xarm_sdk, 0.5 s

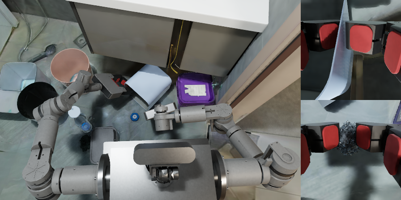R 406 -45 116, 25 -5 -97, 25 -96 11, 7. L 645 153 77, 40 -52 -76, 80 60 1, 1. Camera -31 42 1570, 34 -2 -94, -4 -100 0
right.set_servo_cartesian([406.3, -45.5, 115.8, 173.3, -13.1, 16.1])
right.set_gripper_position(52)
left.set_servo_cartesian([645.2, 152.7, 76.6, 179.4, 40.8, 126.3])
left.set_gripper_position(10)

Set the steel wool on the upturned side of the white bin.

right.set_servo_cartesian([458.2, -39.5, 217.6, 174.5, -27.7, 5.6])
right.set_gripper_position(3)
left.set_servo_cartesian([645.4, 152.8, 76.8, 179.4, 40.8, 126.4])
left.set_gripper_position(0)
